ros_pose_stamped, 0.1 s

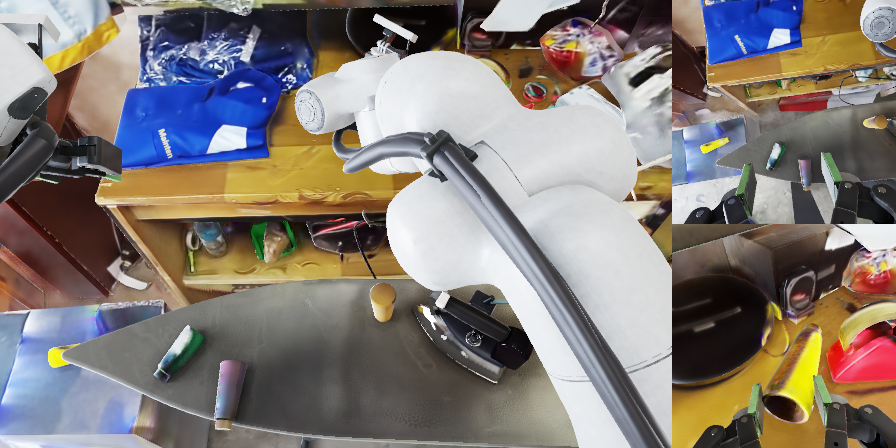R 826 -58 95, 75 -49 -46, -54 -84 0, 51. L 341 325 397, 46 -1 -89, 2 -100 2, 66. Camera -5 -9 845, 53 9 -84, 5 -100 -8
right_pose: {position: {x: 0.8259, y: -0.0575, z: 0.0947}, orientation: {x: 0.818, y: -0.241, z: 0.500, w: 0.150}}
right_gripper: {position: 0.0512}
left_pose: {position: {x: 0.3414, y: 0.3247, z: 0.3973}, orientation: {x: 0.971, y: 0.012, z: 0.237, w: 0.006}}
left_gripper: {position: 0.0658}

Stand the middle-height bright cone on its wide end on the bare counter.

right_pose: {position: {x: 0.8187, y: -0.0551, z: 0.1088}, orientation: {x: 0.887, y: -0.210, z: 0.399, w: 0.097}}
right_gripper: {position: 0.0109}
left_pose: {position: {x: 0.3551, y: 0.3189, z: 0.4064}, orientation: {x: 0.977, y: 0.026, z: 0.210, w: -0.005}}
left_gripper: {position: 0.0662}
